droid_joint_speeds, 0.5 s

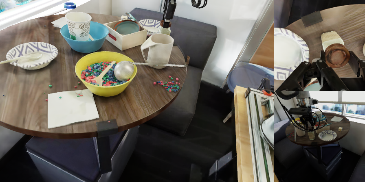R joints -15 1 -6 -127 1 130 -42, 496 -192 107, -1 0 -100, -33 95 0, 44. Camera 362 524 382, 21 -71 -67, -92 -37 10

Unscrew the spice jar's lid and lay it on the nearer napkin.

[0.00, -0.10, 0.00, 0.10, -0.02, -0.20, 0.06, 0.95]
